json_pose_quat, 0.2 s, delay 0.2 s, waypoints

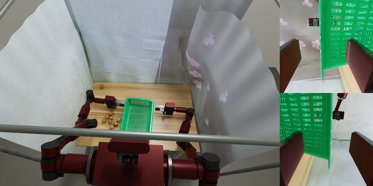R 519 -177 105, 7 100 -6, -1 6 100, 51. L 542 118 103, -9 -100 0, 0 0 -100, 50. Camera -97 -39 1393, 51 1 -86, 5 -100 2
{"right": {"position": [0.519, -0.177, 0.105], "rotation": [0.029, 0.023, 0.728, 0.684], "gripper": 0.051}, "left": {"position": [0.542, 0.118, 0.103], "rotation": [0.033, -0.032, -0.707, 0.706], "gripper": 0.050}}

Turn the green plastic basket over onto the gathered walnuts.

{"right": {"position": [0.521, -0.171, 0.105], "rotation": [0.028, 0.025, 0.727, 0.685], "gripper": 0.050}, "left": {"position": [0.541, 0.120, 0.102], "rotation": [0.030, -0.035, -0.708, 0.705]}}
